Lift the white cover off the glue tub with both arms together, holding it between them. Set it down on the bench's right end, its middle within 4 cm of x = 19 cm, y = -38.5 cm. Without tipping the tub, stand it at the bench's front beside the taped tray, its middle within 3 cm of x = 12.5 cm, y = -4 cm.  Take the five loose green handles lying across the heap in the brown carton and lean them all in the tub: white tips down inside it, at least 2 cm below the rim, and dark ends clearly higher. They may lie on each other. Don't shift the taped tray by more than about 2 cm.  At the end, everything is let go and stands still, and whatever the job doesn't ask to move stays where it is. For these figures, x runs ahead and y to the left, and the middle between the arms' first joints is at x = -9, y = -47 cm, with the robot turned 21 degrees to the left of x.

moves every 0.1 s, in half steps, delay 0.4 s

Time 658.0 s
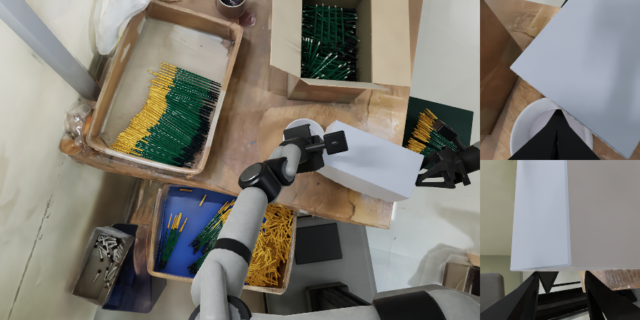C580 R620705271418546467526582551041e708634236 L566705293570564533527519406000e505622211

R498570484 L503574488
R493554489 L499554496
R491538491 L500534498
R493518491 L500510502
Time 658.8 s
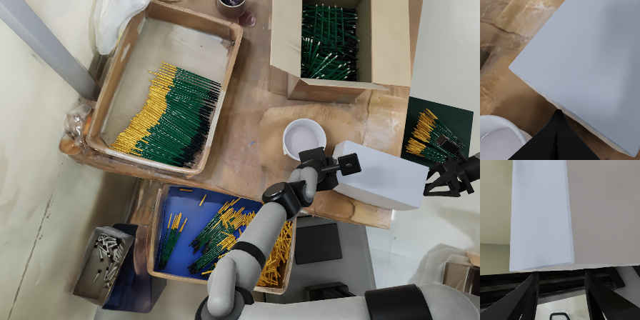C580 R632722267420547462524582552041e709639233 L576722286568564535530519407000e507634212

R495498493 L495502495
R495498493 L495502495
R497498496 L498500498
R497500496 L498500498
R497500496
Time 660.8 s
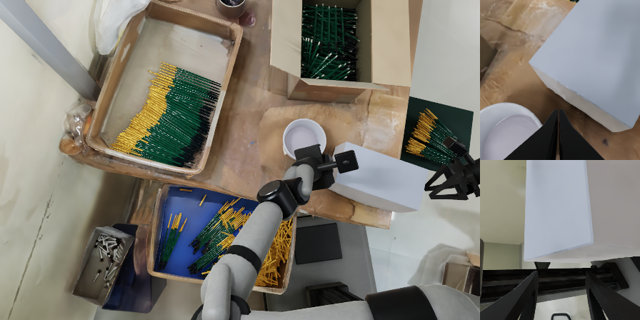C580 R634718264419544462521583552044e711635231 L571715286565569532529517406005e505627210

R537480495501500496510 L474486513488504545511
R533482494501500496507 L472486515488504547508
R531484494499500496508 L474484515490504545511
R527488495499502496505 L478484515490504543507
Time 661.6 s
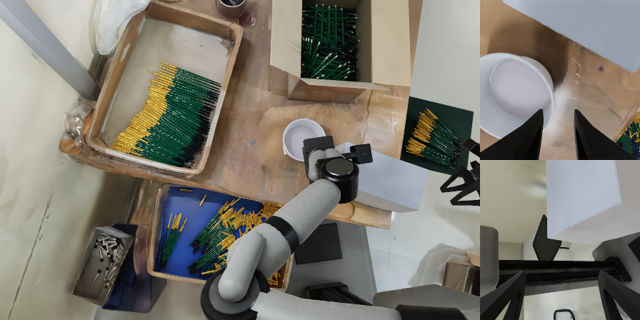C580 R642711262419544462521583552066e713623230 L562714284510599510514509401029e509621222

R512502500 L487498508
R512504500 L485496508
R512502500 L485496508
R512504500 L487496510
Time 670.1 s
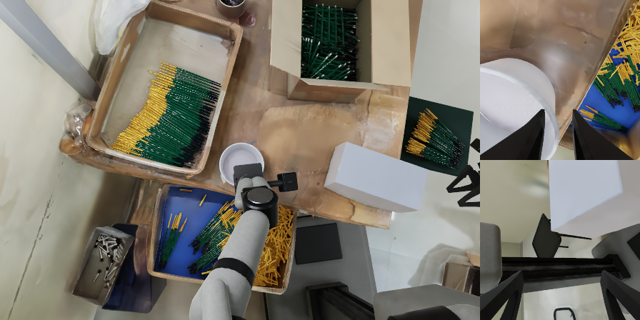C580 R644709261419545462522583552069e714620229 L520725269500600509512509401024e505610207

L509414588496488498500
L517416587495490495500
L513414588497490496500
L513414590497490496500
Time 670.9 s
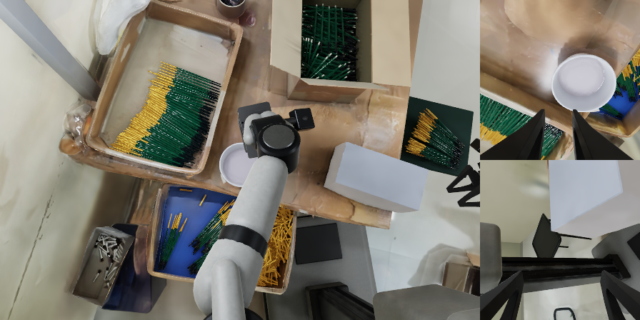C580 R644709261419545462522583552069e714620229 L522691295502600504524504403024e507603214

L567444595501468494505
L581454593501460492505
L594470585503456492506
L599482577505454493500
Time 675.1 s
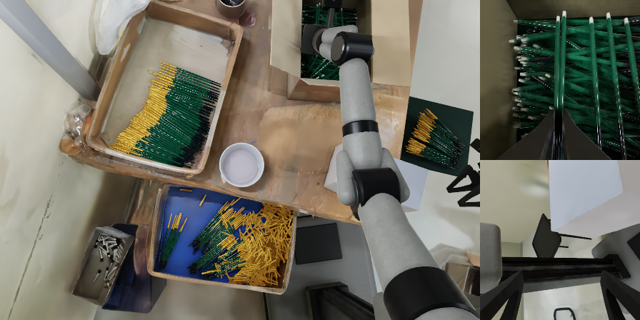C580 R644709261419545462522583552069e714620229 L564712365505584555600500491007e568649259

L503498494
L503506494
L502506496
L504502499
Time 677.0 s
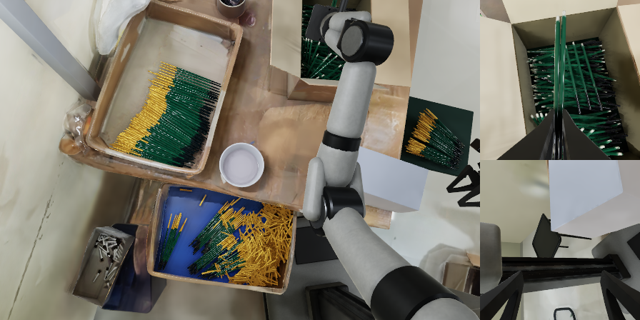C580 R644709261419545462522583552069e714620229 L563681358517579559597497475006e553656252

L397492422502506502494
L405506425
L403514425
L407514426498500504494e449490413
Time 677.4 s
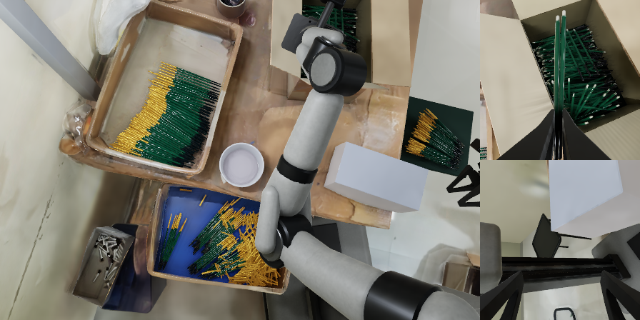C580 R644709261419545462522583552069e714620229 L549667341529576558590498457006e529654238

L407516426e455486414
L402514427
L411524420495502505494
L422536415491502505494
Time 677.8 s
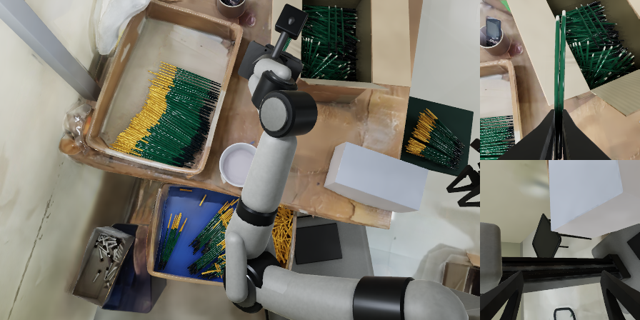C580 R644709261419545462522583552069e714620229 L529666326531575558589498455006e516654222

L436556413485502508494
L449568411481502510494
L475584412476504513494
L487594416472502515494
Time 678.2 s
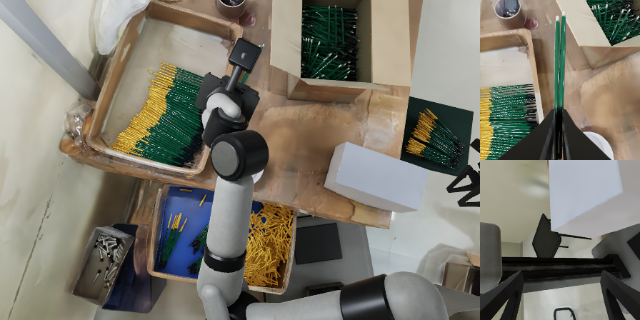C580 R644709261419545462522583552069e714620229 L510668311529577557590499456006e510652205

L508598422472504515494
L509598427472502517494
L511596429471502519494
L507596428471500519494
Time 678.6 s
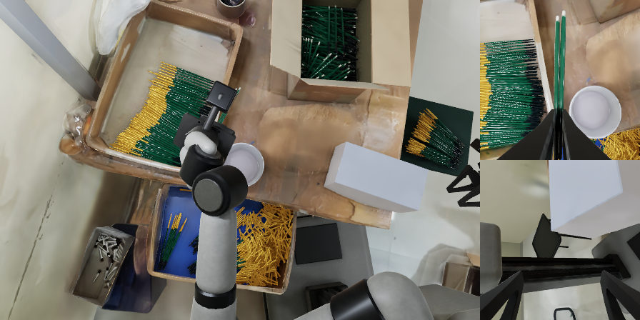C580 R644709261419545462522583552069e714620229 L501679296525584548590499456006e509653193

L511596445472500517494
L510590465472500517494
L503562492484502512494
L483526522498500512494
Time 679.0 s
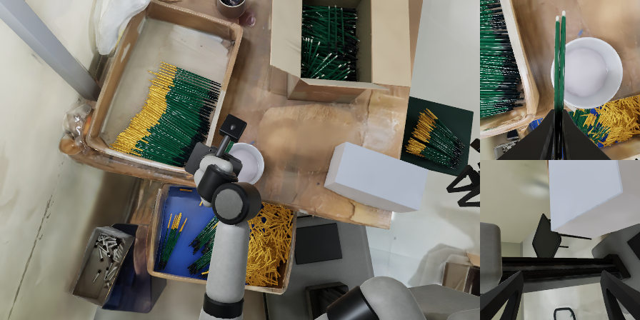C580 R644709261419545462522583552069e714620229 L504701279516595527589498454006e509652185

L481508522505500509494
L494498513
L493496509e496492503
L495498505e496492503
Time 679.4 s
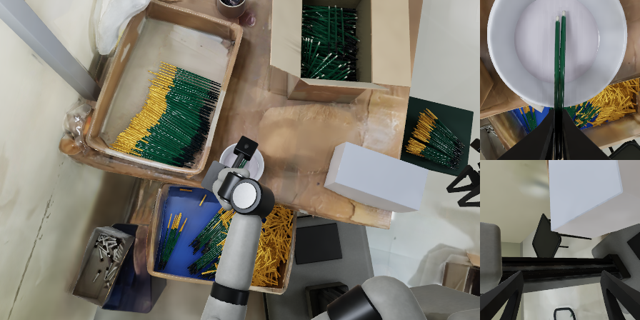C580 R644709261419545462522583552069e714620229 L508719271510599508588495453006e508651187

L495498505
L491498507
L498500504
hold
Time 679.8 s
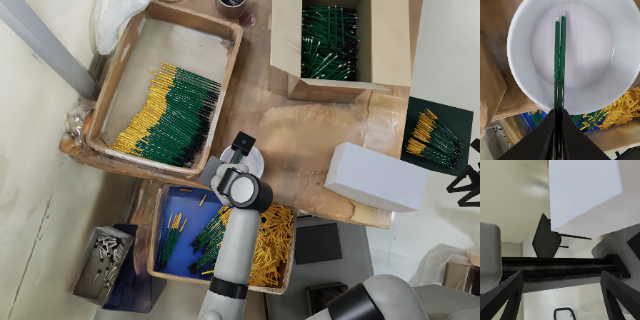C580 R644709261419545462522583552069e714620229 L508720273508599510589497454006e507651189

hold
hold
hold
hold
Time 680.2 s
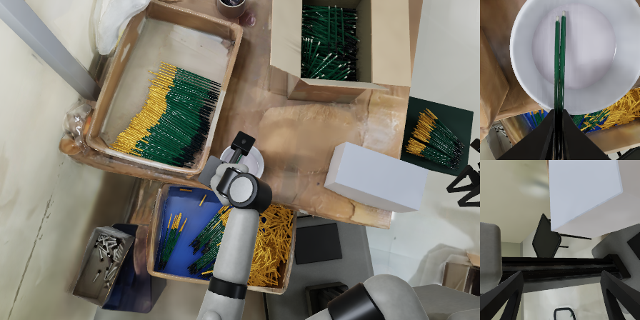C580 R644709261419545462522583552069e714620229 L507719273507599511588499453006e507650189

L500498500500500500514
L500498500500500500510
L500498500500500500508
hold
hold
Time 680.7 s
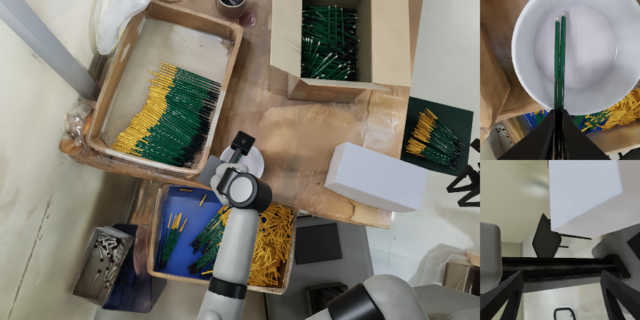C580 R644709261419545462522583552069e714620229 L507719274507599511588499453006e507650189

hold
L500476500
L500454498
L510428519
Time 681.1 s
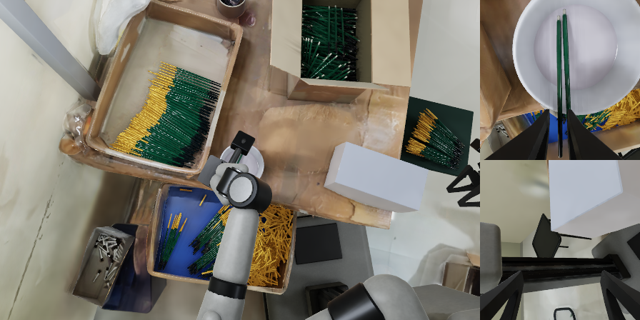C580 R644709261419545462522583552069e714620229 L507719274507599511588499453016e507650189

L520418537496502499500
L528414566496504499500
L522406596499504504500
L521406605503502506500
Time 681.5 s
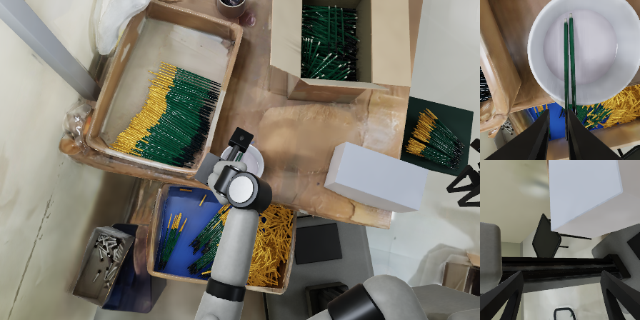C580 R644709261419545462522583552069e714620229 L505713275506599512589500454016e506647191

L518398615507500509500
L530396615506502503500e525420604
L531402609504504502500e536420599
L536404609504504502500
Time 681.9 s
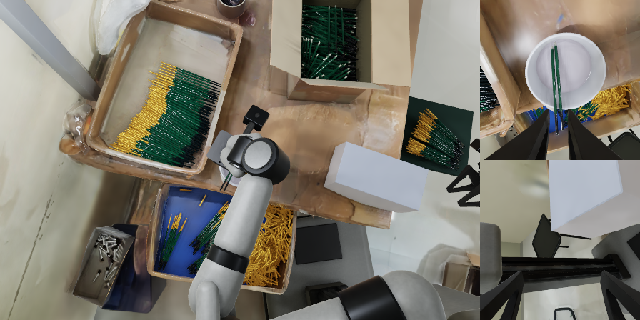C580 R644709261419545462522583552069e714620229 L512703282509599505587494451016e503637203

L549408609504506501500
L566424601504506501500
L574432596504506501500
L592450586502506498507
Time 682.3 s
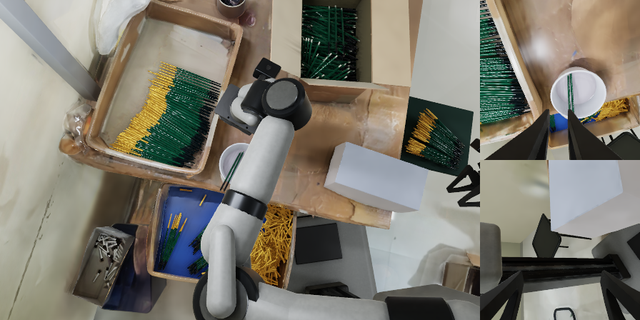C580 R644709261419545462522583552069e714620229 L516685304504600504587498451016e508621225

L601462579502506498507
L614476569504506497509
L617486561504504497506
L615504559509496495508
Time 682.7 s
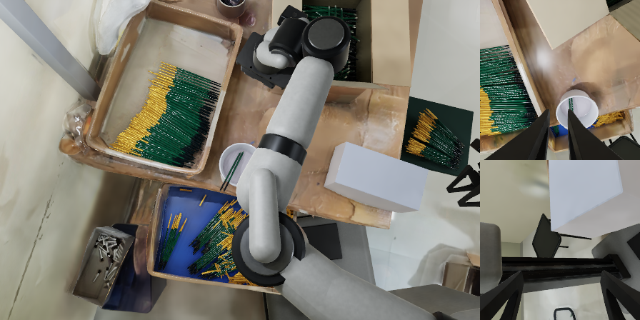C580 R644709261419545462522583552069e714620229 L526673322504600505587499450017e521613241

L609510562513490496506
L603534561519482494506e576556540
L600562557521476493500e577588532
L585582547522470489500
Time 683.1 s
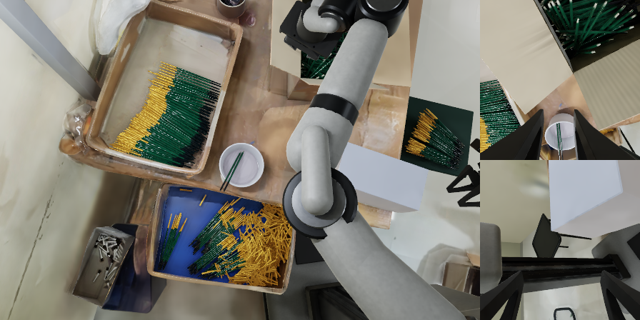C580 R644709261419545462522583552069e714620229 L547669336507599508586498448028e536612254

L567590543526466489500
L564594538526464487500
L563592540528466487500
L563584540526470489500
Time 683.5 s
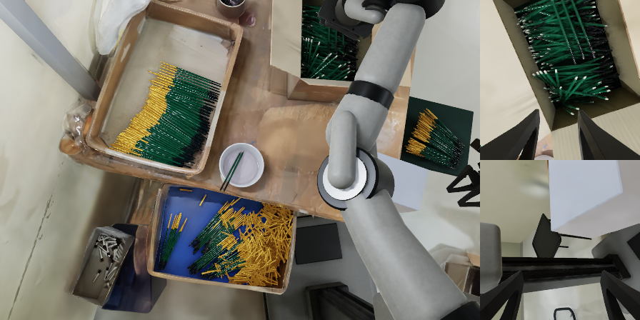C580 R644709261419545462522583552069e714620229 L563671350508597525591503459034e549621261

L560578538524474489500
L545570526513486494500
L532556516
L515528508
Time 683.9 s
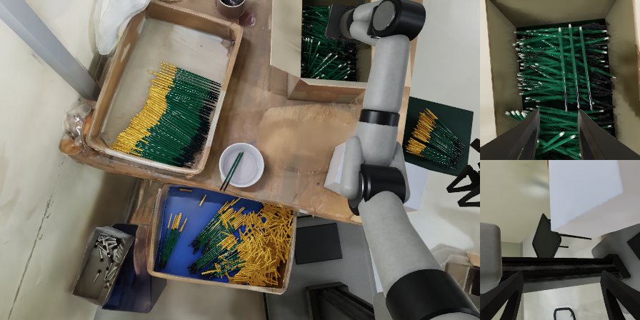C580 R644709261419545462522583552069e714620229 L571688359503589545599503486034e567646260

L501498506
L497480510
L497486508
L499492504
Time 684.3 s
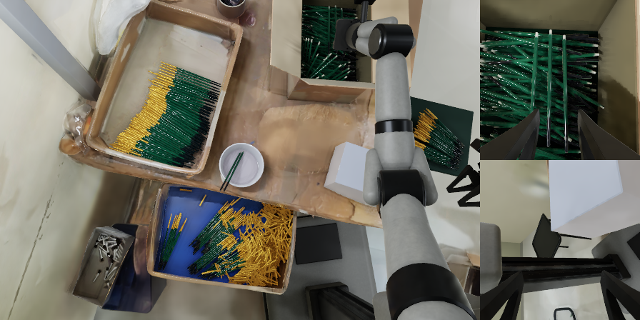C580 R644709261419545462522583552069e714620229 L581705364503585553600498498034e580649259

L501492504
L501492504
L500496502
hold
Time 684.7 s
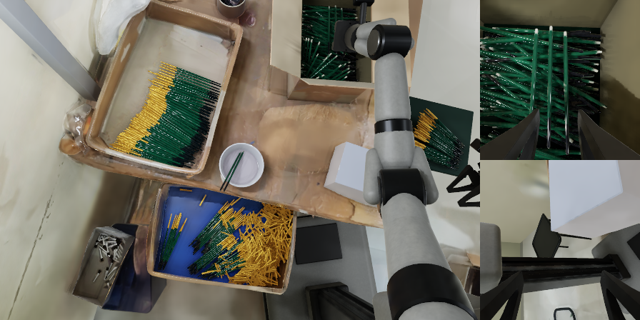C580 R644709261419545462522583552069e714620229 L580705365503584554600498498034e579648259

hold
hold
L501520496
L499540492
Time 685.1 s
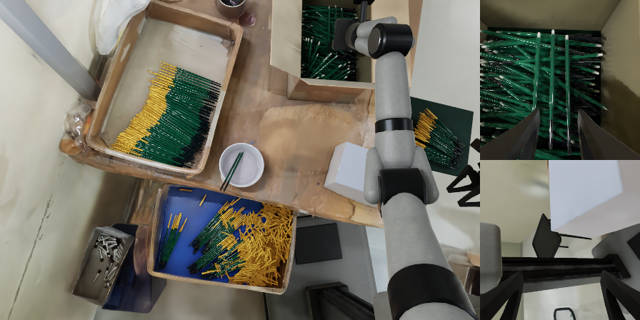C580 R644709261419545462522583552069e714620229 L580704365502584554600499498034e579648259

L499542492
L502548484496502498500
L501536490
L499530494
L504518497498500500465
L502508498498500500465e492494503
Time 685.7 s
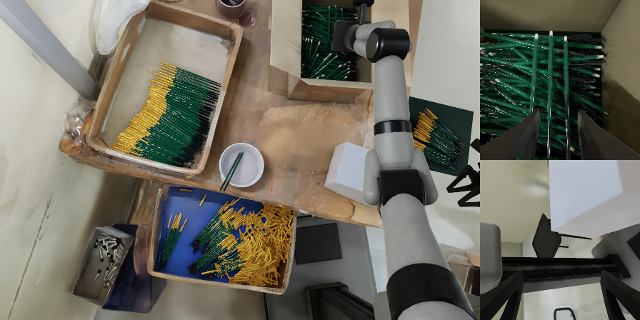C580 R644709261419545462522583552069e714620229 L580707365502583556600499497034e579649259

L505508495496502498480
L504506497498502498494
L499506496498500500494
L499506496498500500494
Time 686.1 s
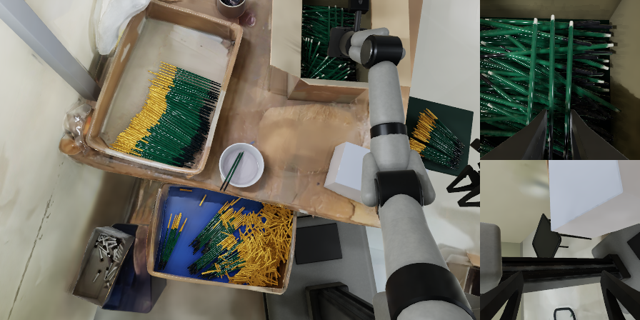C580 R644709261419545462522583552069e714620229 L579712365501583556600500498020e579650259

L501484496
L501464494
L500450498
L504450499
L505476495
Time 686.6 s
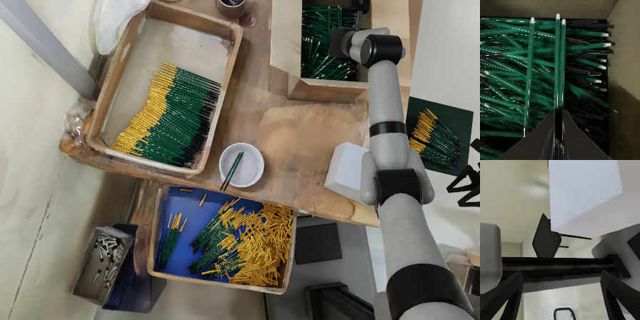C580 R644709261419545462522583552069e714620229 L580712365502583555600500497006e578649259

L504496497
L505506495
L504506497
L506504497
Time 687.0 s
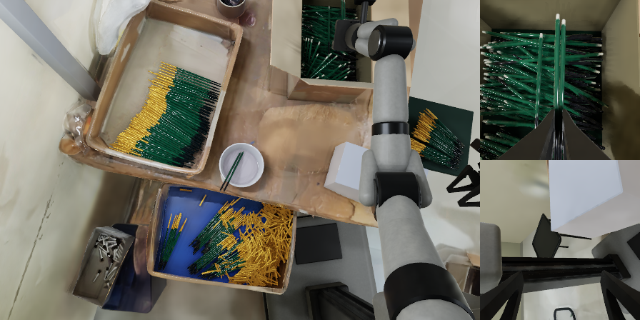C580 R644709261419545462522583552069e714620229 L579702365501583555600501498006e578651258

L506500499
L504498499
hold
L502502498
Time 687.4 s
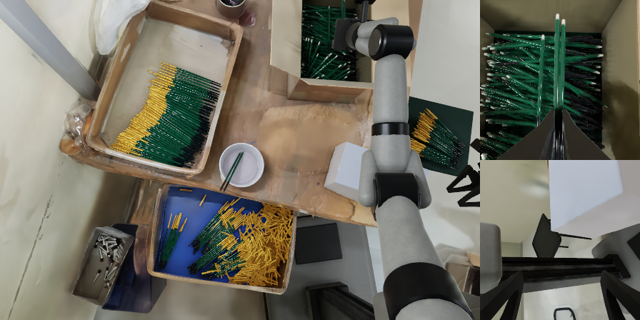C580 R644709261419545462522583552069e714620229 L579702364501583556600500498006e578651258

hold
hold
L499476496
L495450491
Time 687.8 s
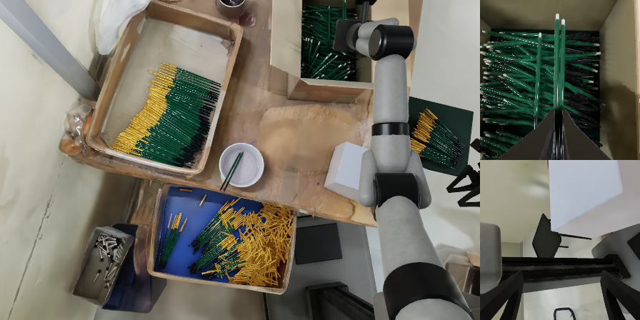C580 R644709261419545462522583552069e714620229 L580702364502584555600500497006e578651258

L477420477506514499494
L463408459510528497494
L439414444512534500494
L427424436510534501494
L420430433510532503494
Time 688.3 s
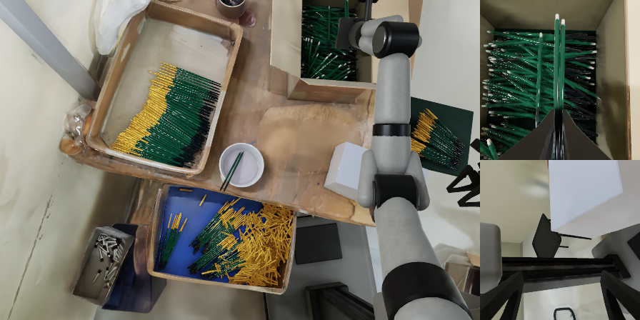C580 R644709261419545462522583552069e714620229 L580698362502584554600499497006e578652257

L418428433510530503494
L408438434509522505494
L398456433505514505494
L388482433503506504494
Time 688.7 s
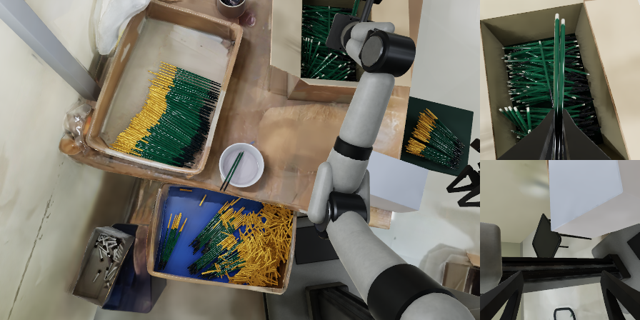C580 R644709261419545462522583552069e714620229 L574680352520579558596496473006e556660250

L392506430
L394514430
L396510432498502504494e433482411
L398512433e439476412
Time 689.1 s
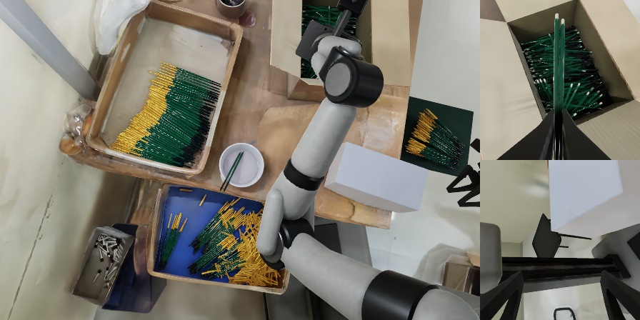C580 R644709261419545462522583552069e714620229 L555666337530575558590499455006e529656237

L394510432
L400518427495500505494
L411530422491502505494
L426548416487502508494
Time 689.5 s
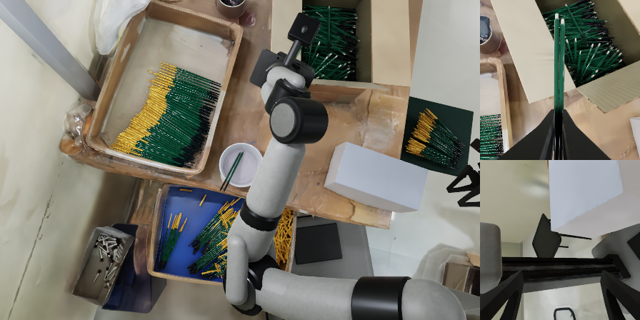C580 R644709261419545462522583552069e714620229 L534667323531576557589498455006e516655220

L439564412483502510494
L467584411474502513494
L481592413470502516494e493484445
L500594417467504518494
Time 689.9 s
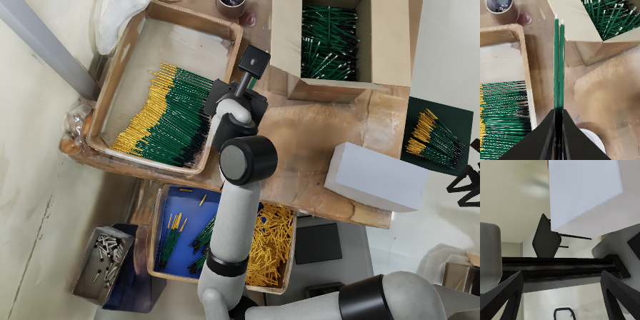C580 R644709261419545462522583552069e714620229 L516669310529578556589499455006e509652205

L502598420467502518494
L506596424467502520494
L504598422467502520494
L505592442471502519494
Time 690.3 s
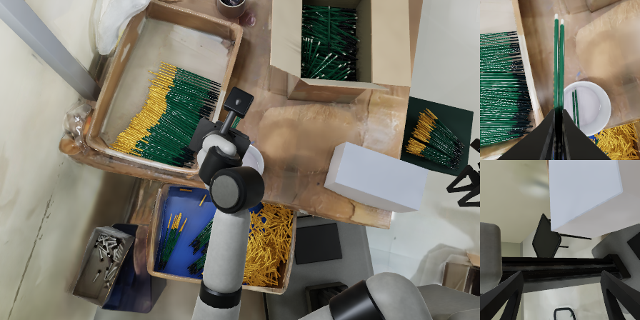C580 R644709261419545462522583552069e714620229 L508686291522589540589498454006e508650191

L505588460473502519494
L501562490484500512494e488480543
L483528524498500512494e491484541
L482502530505500509494
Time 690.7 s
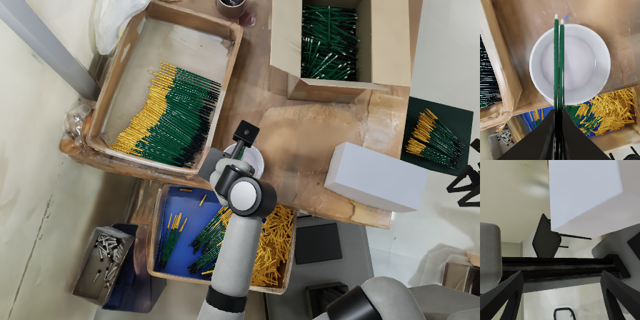C580 R644709261419545462522583552069e714620229 L510706275512598517589497454006e506648187

L491494521505502505494
L492492513
L493494511
L493496509
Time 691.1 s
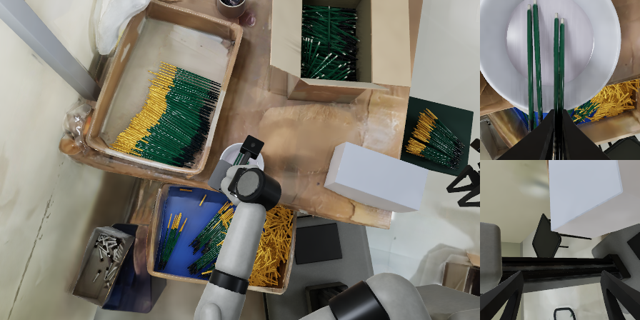C580 R644709261419545462522583552069e714620229 L512720270506600504589496454006e505646193

L493496509
L495498505
L498498504
L498498504
L498498504
hold
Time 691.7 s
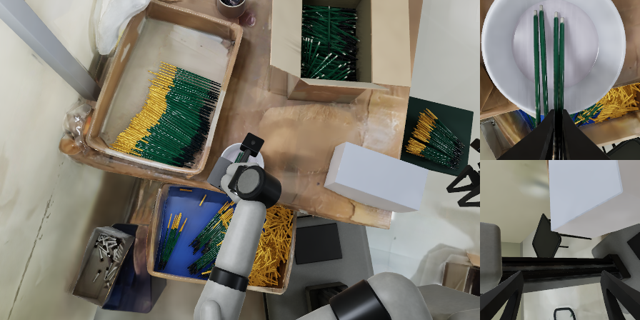C580 R644709261419545462522583552069e714620229 L511720271505600505588498453006e505645194

hold
hold
hold
L500500500500500500514
L500500500500500500510
L500500500500500500508
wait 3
L500474500
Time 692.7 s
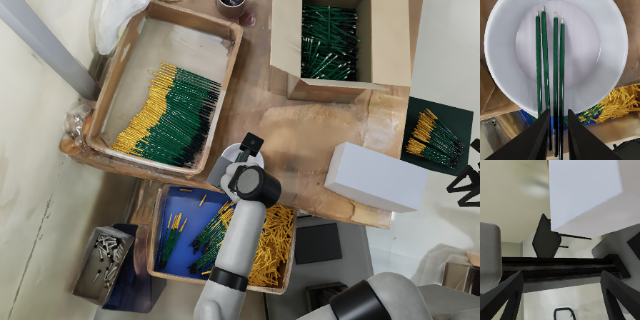C580 R644709261419545462522583552069e714620229 L511720272505600505588498453016e505645194

L500448500
L512424520
L522416537
L525412570496502498500
L518402599502504502500e500416599
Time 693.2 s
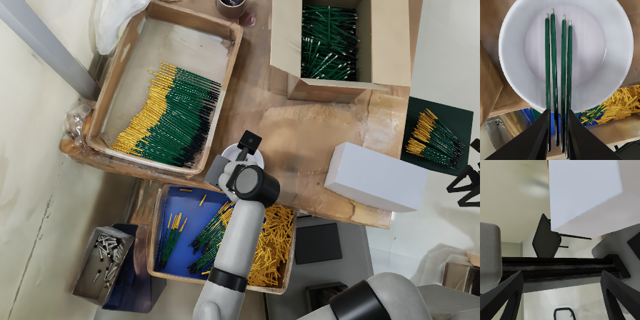C580 R644709261419545462522583552069e714620229 L509716274504600508589500454016e504644195

L520402609e513418602
L523390618506504503500e525422602
L525388620506504503500
L530396613506504501500
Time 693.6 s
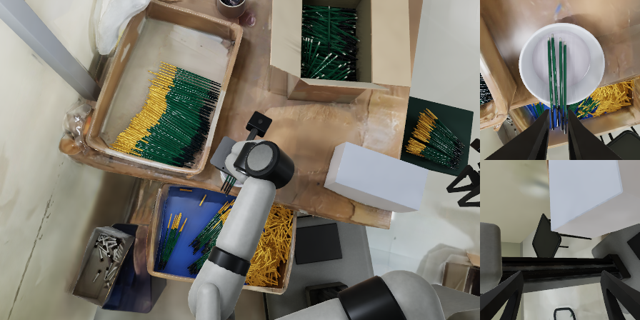C580 R644709261419545462522583552069e714620229 L514703281505600503588497452016e503634204

L541410604
L552422599502504498500
L572434598502506496500
L585442595504506497500e580456583
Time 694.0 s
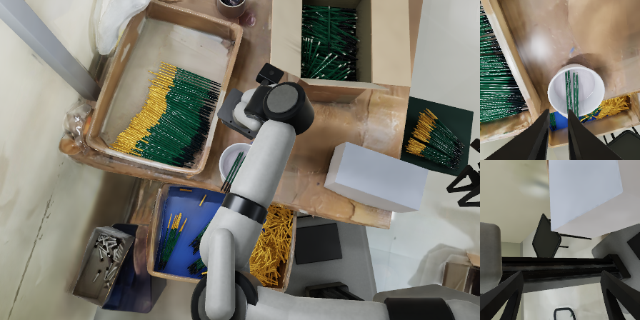C580 R644709261419545462522583552069e714620229 L517686301503600504587499450016e508620223

L602462586502506496500e585470577
L609472580504504497500
L618492571507502495505
L621508566507498493505
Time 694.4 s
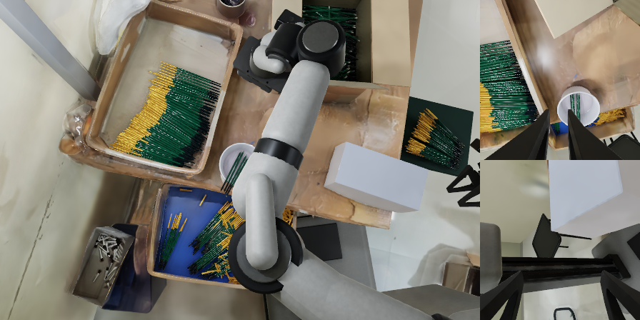C580 R644709261419545462522583552069e714620229 L523674318503600505587500450016e517612238

L608528568515488492505
L600548567519480490500
L586582555522472489500e563610528
L576596552524466487500e569632515
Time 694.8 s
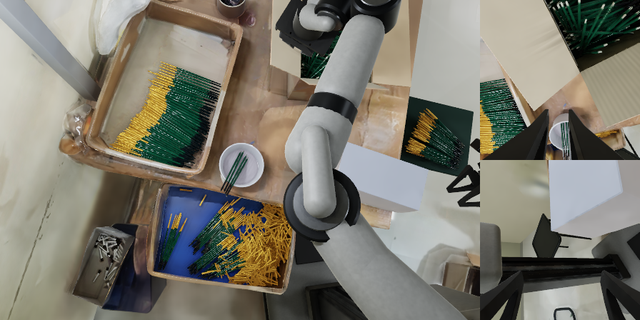C580 R644709261419545462522583552069e714620229 L545668337505599510586501448018e536610254

L563606542526464483500
L557604542528464485500
L559600542526470485500
L557592540524474487500
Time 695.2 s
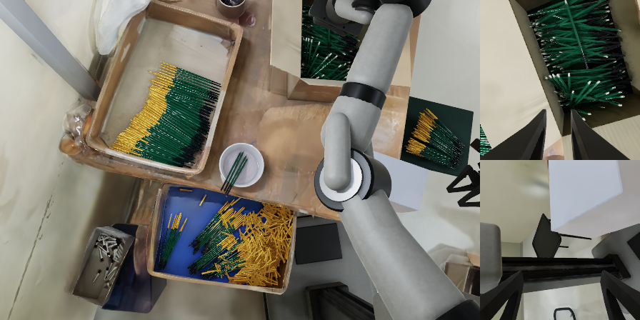C580 R644709261419545462522583552069e714620229 L559672352506596528592506461021e549622261

L543580526513486490500
L532568514503496494500
L516536504
L504502502
